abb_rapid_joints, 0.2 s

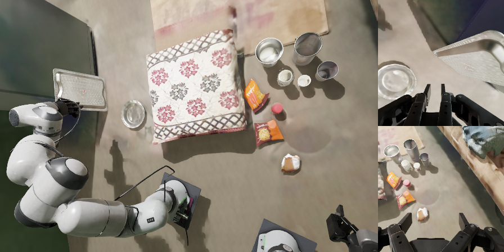R joints -4 -63 -7 -162 -3 126 -10, 349 -333 334, 46 -1 -89, 2 -100 2, 88. L joints 39 25 29 -107 -27 142 -70, 292 910 139, 18 22 -96, 42 86 27, 23. Camera 491 -58 961, -11 35 -93, 29 -88 -36
T_ROB_R: MoveAbsJ [-4.0,-62.7,-6.7,-161.6,-3.2,126.0,-9.5], vmax, fine, tool0;
T_ROB_R: g_MoveTo 88.4;
T_ROB_L: MoveAbsJ [39.3,24.9,29.0,-107.0,-26.8,142.1,-70.1], vmax, fine, tool0;
T_ROB_L: g_MoveTo 23.0;

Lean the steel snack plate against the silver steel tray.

T_ROB_L: MoveAbsJ [45.0,21.1,23.8,-115.0,-33.0,145.1,-47.7], vmax, fine, tool0;
T_ROB_L: g_MoveTo 23.7;
